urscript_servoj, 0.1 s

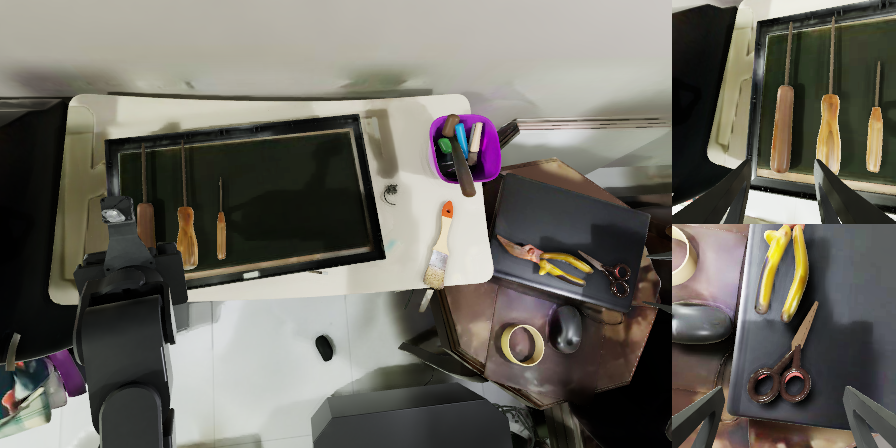R joints -62 46 64 -45 -15 71 3, 524 -374 142, 21 46 -86, 96 -25 10, 86. L joints 62 -46 -45 55 44 5 -64, 632 508 284, 54 29 -79, 11 -96 -27, 45. Camera 562 302 768, 18 -11 -98, -9 -99 10
servoj([-1.0813, 0.7967, 1.1092, -0.7806, -0.2696, 1.2439, 0.0489]) # right
rq_move(35) # right
servoj([1.0782, -0.7993, -0.7918, 0.9565, 0.7747, 0.0834, -1.1159]) # left
rq_move(139) # left

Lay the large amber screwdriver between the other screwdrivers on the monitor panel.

halt
